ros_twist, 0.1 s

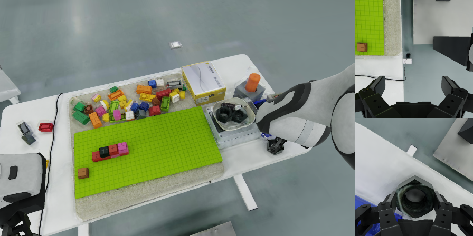R 441 -479 30, 1 1 -100, -55 83 0, 52. L 325 254 303, -3 -1 -100, -100 -2 3, 85. Camera 150 0 809, 54 -15 -82, -27 -96 0

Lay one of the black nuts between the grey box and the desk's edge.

right_twist: {linear: {x: -0.007, y: 0.008, z: -0.018}, angular: {x: -0.06, y: 0.06, z: 0.00}}
right_gripper: {position: 0.065}
left_twist: {linear: {x: 0.000, y: 0.000, z: 0.000}, angular: {x: 0.00, y: 0.00, z: 0.00}}
left_gripper: {position: 0.085}
